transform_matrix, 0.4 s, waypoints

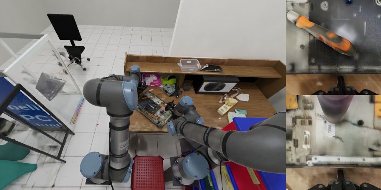R 349 -231 23, 7 9 -99, 76 -65 -1, 0. L 601 49 24, -6 -8 -99, -75 66 -1, 1. Camera -102 27 920, 62 -2 -78, 1 -100 3
right matrix: 0.649 0.758 0.066 0.349 0.753 -0.652 0.086 -0.231 0.108 -0.006 -0.994 0.023; gripper: 0.000
left matrix: -0.653 -0.754 -0.062 0.601 -0.750 0.656 -0.085 0.049 0.105 -0.009 -0.994 0.024; gripper: 0.001

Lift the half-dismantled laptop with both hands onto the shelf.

right matrix: 0.650 0.757 0.070 0.350 0.753 -0.654 0.080 -0.231 0.106 0.000 -0.994 0.020
left matrix: -0.646 -0.761 -0.066 0.599 -0.757 0.649 -0.079 0.048 0.103 -0.001 -0.995 0.020; gripper: 0.000
